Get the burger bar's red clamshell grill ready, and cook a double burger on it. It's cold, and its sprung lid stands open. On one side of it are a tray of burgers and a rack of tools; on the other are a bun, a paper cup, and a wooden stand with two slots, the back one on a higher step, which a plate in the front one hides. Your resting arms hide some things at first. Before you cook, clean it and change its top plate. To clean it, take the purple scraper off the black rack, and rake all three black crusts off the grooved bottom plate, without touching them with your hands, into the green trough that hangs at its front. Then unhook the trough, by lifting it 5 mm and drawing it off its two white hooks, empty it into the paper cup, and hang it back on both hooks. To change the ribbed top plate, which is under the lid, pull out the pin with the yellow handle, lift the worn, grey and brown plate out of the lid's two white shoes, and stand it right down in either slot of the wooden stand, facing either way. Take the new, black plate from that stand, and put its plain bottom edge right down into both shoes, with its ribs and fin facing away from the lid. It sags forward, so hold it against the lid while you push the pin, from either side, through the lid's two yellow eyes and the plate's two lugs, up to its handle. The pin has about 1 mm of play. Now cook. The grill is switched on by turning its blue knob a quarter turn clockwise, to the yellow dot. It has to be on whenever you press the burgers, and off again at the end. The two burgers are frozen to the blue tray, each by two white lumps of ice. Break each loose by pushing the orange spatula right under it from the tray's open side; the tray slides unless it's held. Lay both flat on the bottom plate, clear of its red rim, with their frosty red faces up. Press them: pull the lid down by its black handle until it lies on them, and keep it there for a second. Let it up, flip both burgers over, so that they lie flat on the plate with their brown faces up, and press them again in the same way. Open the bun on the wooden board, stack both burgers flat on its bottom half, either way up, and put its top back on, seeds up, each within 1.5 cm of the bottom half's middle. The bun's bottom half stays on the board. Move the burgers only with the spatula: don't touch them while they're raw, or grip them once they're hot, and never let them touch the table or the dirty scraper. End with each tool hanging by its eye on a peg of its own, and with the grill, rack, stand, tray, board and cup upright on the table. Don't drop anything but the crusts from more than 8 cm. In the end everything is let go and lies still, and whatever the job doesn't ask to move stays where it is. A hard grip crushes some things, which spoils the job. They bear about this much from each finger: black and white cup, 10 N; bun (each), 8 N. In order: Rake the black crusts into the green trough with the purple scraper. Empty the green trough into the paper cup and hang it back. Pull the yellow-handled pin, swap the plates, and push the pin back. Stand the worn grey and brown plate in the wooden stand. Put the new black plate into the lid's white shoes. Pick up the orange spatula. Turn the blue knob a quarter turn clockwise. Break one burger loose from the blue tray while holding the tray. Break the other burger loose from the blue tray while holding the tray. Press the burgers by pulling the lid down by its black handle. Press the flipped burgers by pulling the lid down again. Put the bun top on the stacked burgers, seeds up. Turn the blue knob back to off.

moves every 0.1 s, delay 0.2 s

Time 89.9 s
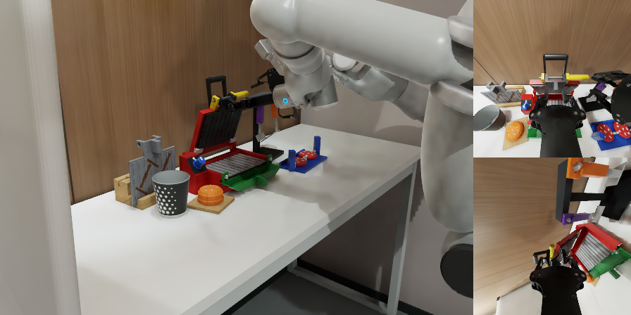C519 R515560564418543537539590483030e640570539 L500563542429529564567500574036e520503436

R514513510513491489500 L502504491499499497500
R513512510513491489500 L498510490499499495500
R513513510512491489500 L494514488499498494500
R513514510512491489500 L494516487499498494500
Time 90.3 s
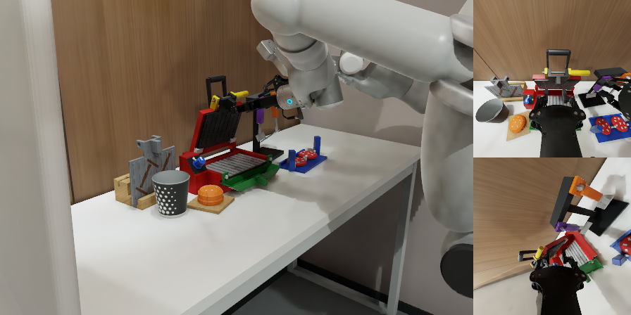C519 R521566568420549534554584506030e647566545 L501565538429533563566498575036e520501435

R514514511512491489500e514483514 L495516487499498493500
R513513512513491488500e513482514 L494516487499498493500
R513511514513491488500 L494515488499498493500
R512509514512490489500 L493516488499498493500
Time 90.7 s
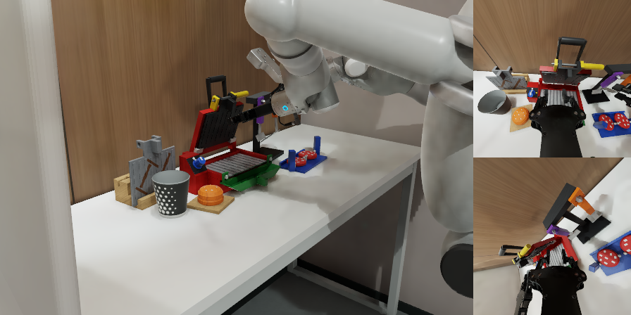C519 R526572571424556532565571528030e652561550 L498571532431540560563493577036e517503430

R512508516512490489500 L491515489499498493500
R510506518511491488500 L490515489499498493500
R509504519510490488500 L489513490499498493500
R508501521510490489500 L488513491499498493500e492516483
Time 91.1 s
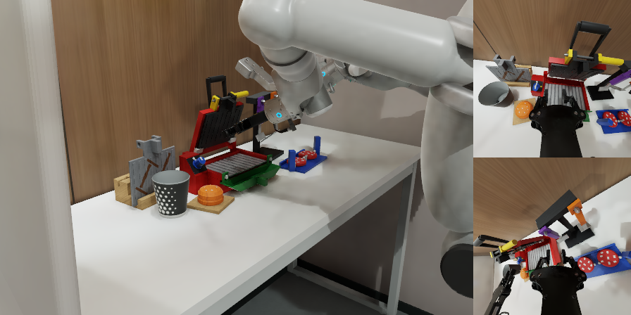C519 R531576576430564531569552550030e655555554 L495577528433548557560489579036e515506425

R508499523510490489500 L487513491499498494500e492519482
R506497524509490488500 L485514491500498493500
R505495526509490488500 L485513492500498493500
R503494524508490489500 L485511492499497494500
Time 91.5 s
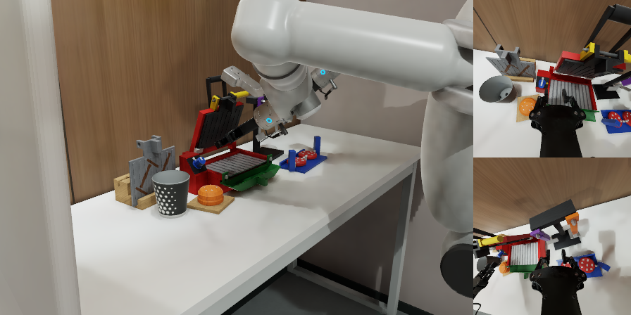C519 R535577583437571530567531567030e654549556 L491583524437555555557485581036e512510419

R503495520506492491500 L488509494499498495500
R502495516505494493500 L490507496500499496500e497516488
R501497509503497496500 L494504497e497517490
R500497507502497497500e497485503 L495505496500499497500
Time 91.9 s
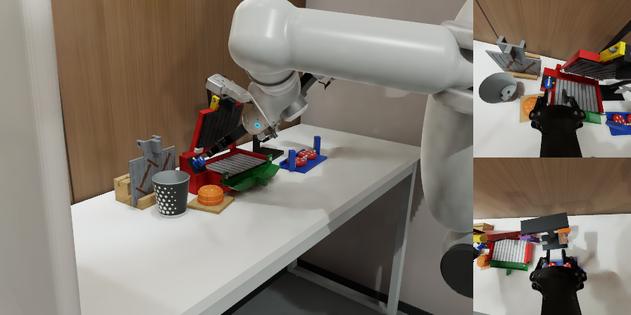C519 R537576592444578530561514578030e650542558 L485587521440561553554482582036e511513415

R501498508502496496500e497482504 L495504498
R503497512503497495500 L494504498500499498500
R502498510503497496500 L496504498e499512495
R501498508503497497500 L495504498500499498500e499513493
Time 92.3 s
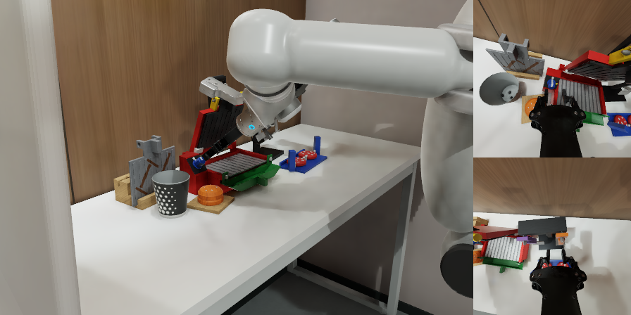C519 R537575595447580529557508582030e648537559 L483589520442563552553480583036e510517412

R501498508503497496500e497483502 L495505497500498497500
R501498506502498497500e498481503 L496503498
R501496505 L498501499
R501499503
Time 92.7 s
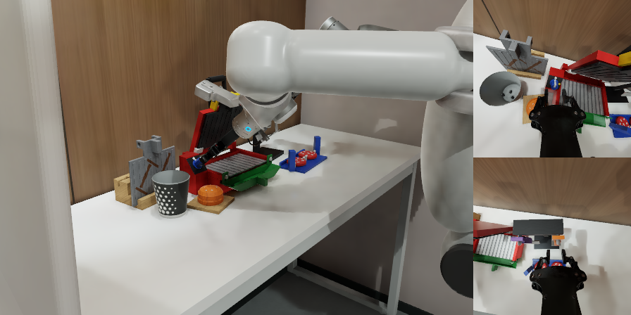C519 R538575597450582530553501585030e647533560 L482590519443564551551479583036e510520410

hold
hold
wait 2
R495508503500500500512 L496504504
R491516505500501500512 L493507507
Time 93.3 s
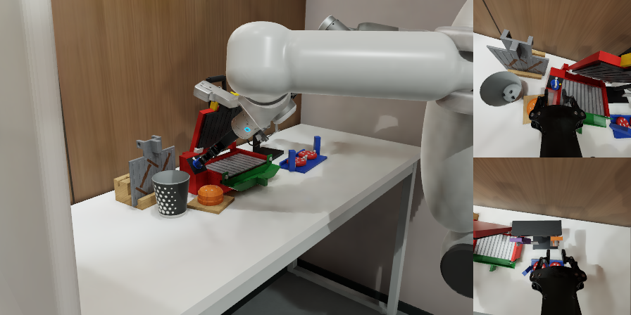C519 R538575598451582530553501585030e646531560 L481591519443564551551479583036e510521410

R491519504500501500508 L494509507
R494514502 L496506505
R495511502e495493500 L497506504e500511501
R494509502e494491500 L497505504e500513501
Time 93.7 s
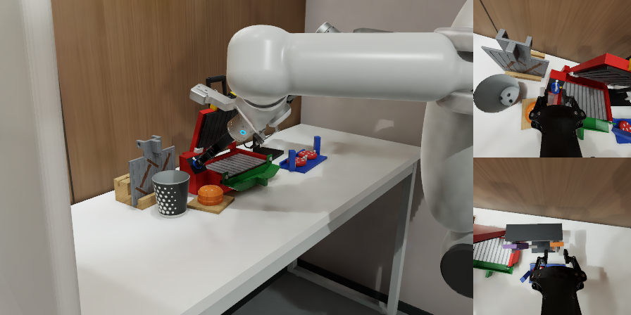C519 R535580600451581531554501584041e644532559 L479593521443564551551479583036e510522412

R496506504 L497506503
R496506503 L497504503
R496506502 L498503504
R496507501 L498503504
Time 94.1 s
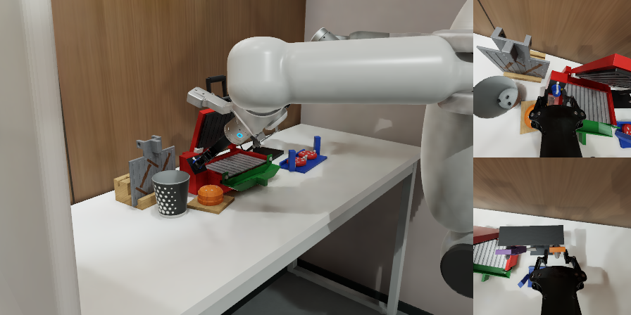C519 R533583602451581531554501584041e642530559 L477595522443564551551479584036e510525413

R496507501 L498503504
R497506500e496494500 L499502503
R499503500e498493500 L501501502e500506499
R500499501 L501500502e500506499
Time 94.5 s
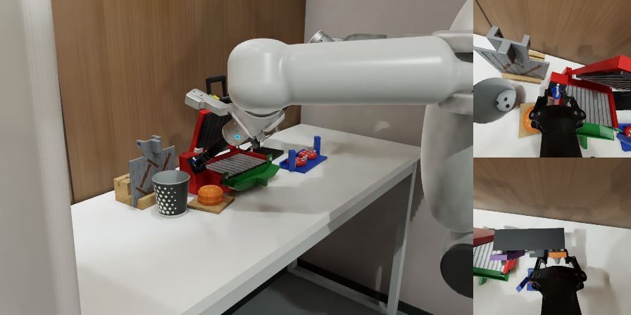C519 R532585602451581531554501584041e640530559 L476596523443564551551479584036e510526414

hold
hold
hold
hold
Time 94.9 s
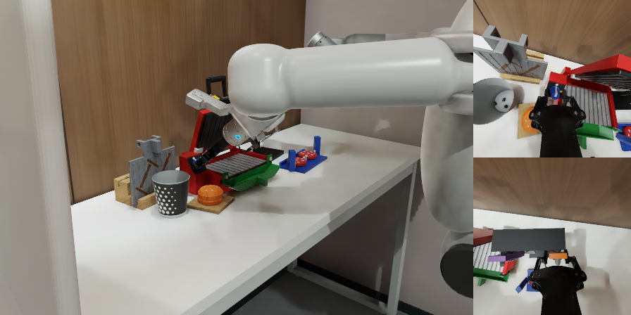C519 R532586603451581531554501584041e640529559 L476596524443564551551479583036e511527414

R499500499500500500460 L500500500500500500464
R500500499500500500460 L500500500500500500464
R500500500500500500472 L500500500500500500477
R500500500500500500485 L500500500500500500480
R500500500500500500485 L500500500500500500479
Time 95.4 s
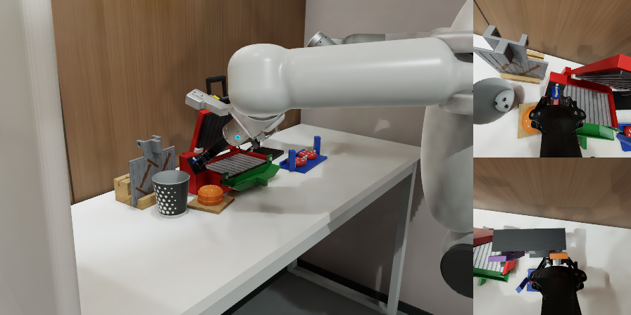C519 R532586602451581531554501584016e640529559 L476596524443564551551479583021e511527414

R500500500500500500485 L500500500500500500479
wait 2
L500500500490512509490
L500500500479524519490
R500499500 L500500500476527522490
R500498500 L500500500475527522490
R508498495 L500500500475528522490
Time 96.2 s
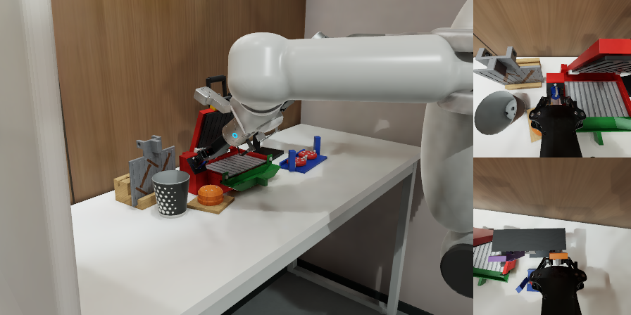C519 R532586602451581531554501584016e640529559 L476596524443564552570505571021e511523415

R515499491 L500499500475528522490
R521500487501500501490e529498507 L500500500475527521490
R524500484502499503490e535499506 L500500500475527521490
R529500482504499505490 L500499500478524519490
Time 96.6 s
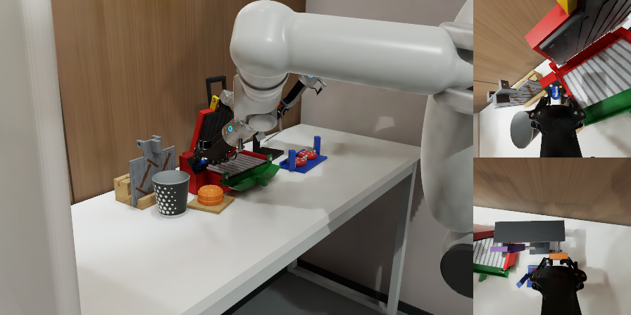C519 R536585600451581531554501584016e646529560 L476596524443564552582550528021e512513420

R531501481505500507490 L500500500481521517490
R528502481504500507490 L501500501484518515490e503494505
R528502481504500508490 L501500500491510508490e498506497
R529501480505500508490
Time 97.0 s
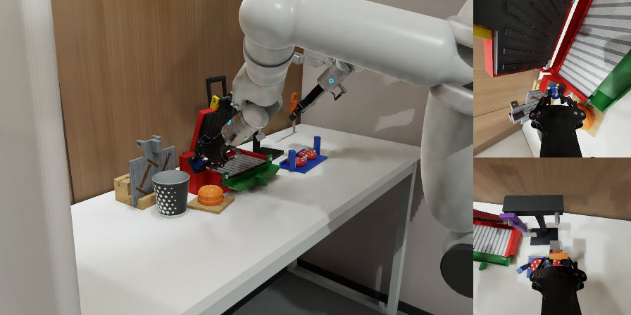C519 R546585593444575536554500584016e663530561 L476596524443564551566573483021e515505426

R531503480505500507490
R530506480505500508490
R532509480505500508490 Le496510493
R530511480504500507490 Le495512492
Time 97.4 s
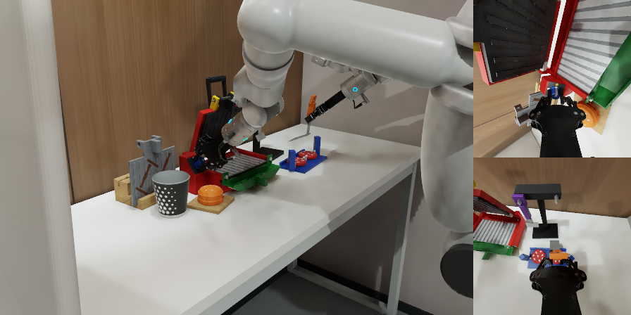C519 R557584585435563542554500584016e679531558 L476596524443564551562575476021e514507425

R529514482504501507490
R529517483505501507490
R528519484504501506490
R517513489501501503490
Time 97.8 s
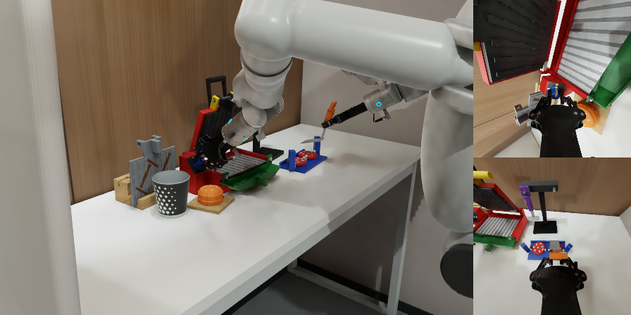C519 R568587578428551547555501583016e692531554 L476596524443564551562574476021e513509423

R513512492501501502490 Le497508495
R512509493503501504490 Le497509494
R514513493502501503490
R511510494
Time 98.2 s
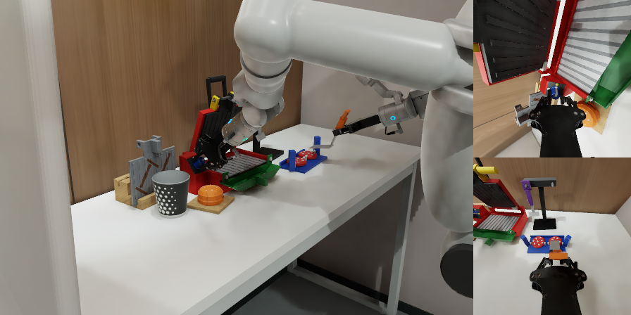C519 R575592574425544550556501583016e697530551 L476596524443564551562575476021e513510423

R510508495501500501490
R508505496501500502490
R507506496501501502490
R506505497
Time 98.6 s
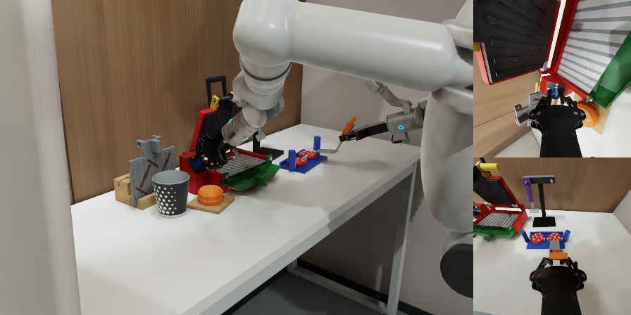C519 R579595572424540552557501582016e699530550 L476596524443564551562574476021e513511422

R506506496501500501490
R505504497
R504504498
R502502500
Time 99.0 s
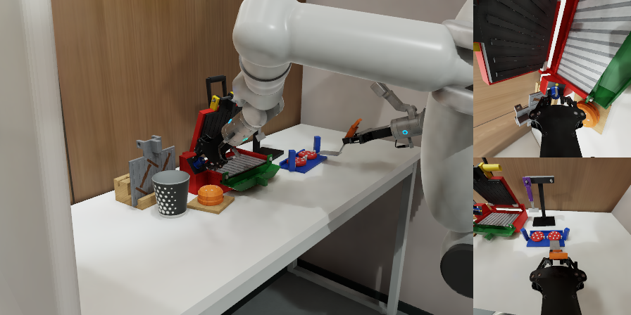C519 R581596571423537553557501582016e699531550 L476596524443564551562574476021e513511422

hold
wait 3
L500500501500500500522
L500500501500500500522
L500500500500500500518
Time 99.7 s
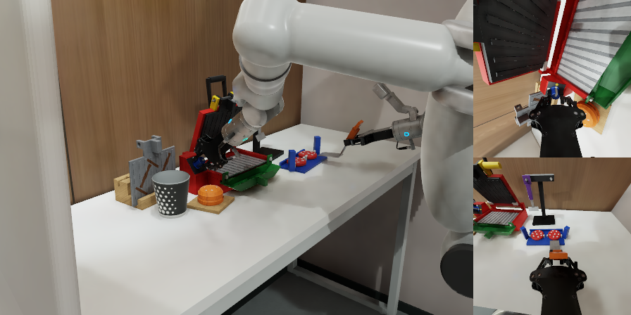C519 R582597571424537553557501582016e699531549 L476596524443564551562574476022e513511422

hold
hold
hold
hold
